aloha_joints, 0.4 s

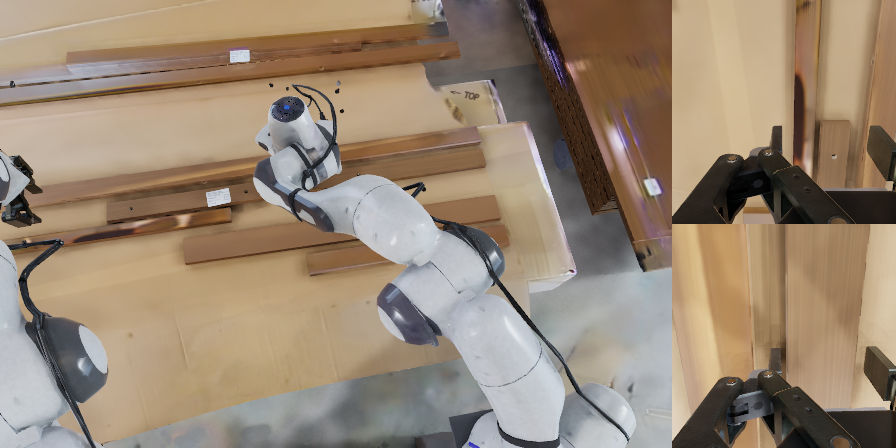R joints 30 60 -5 -64 6 123 -66, 684 11 19, -1 0 -100, -100 2 1, 63. L joints 14 27 7 -91 -4 118 112, 640 566 218, 0 0 -100, 100 -1 0, 64. Camera 97 19 1260, 35 -6 -93, -18 -98 0
[0.249, 0.463, 0.131, -1.593, -0.067, 2.057, 1.958, 0.72, 0.515, 1.041, -0.086, -1.115, 0.096, 2.142, -1.156, 0.71]

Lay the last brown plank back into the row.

[0.257, 0.500, 0.128, -1.612, -0.073, 2.113, 1.970, 0.73, 0.515, 0.974, -0.088, -1.163, 0.094, 2.122, -1.160, 0.71]
